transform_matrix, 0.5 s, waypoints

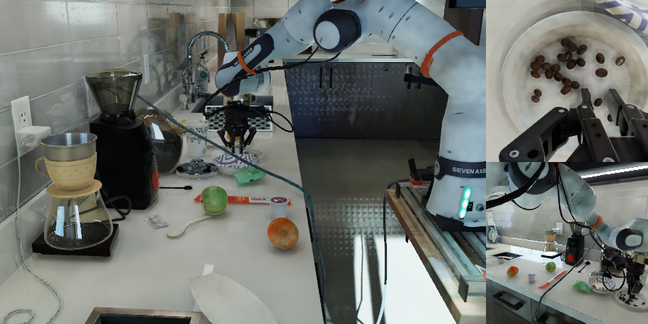R 574 -479 15, -1 0 -100, 95 32 -1, 24. Camera 437 1143 490, 7 -95 -30, -100 -7 0
matrix: -0.319 0.948 -0.006 0.574 0.948 0.319 -0.001 -0.479 0.001 -0.006 -1.000 0.015; gripper: 0.024

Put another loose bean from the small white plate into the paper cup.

matrix: -0.320 0.947 -0.008 0.573 0.947 0.320 0.005 -0.478 0.008 -0.006 -1.000 0.017; gripper: 0.000
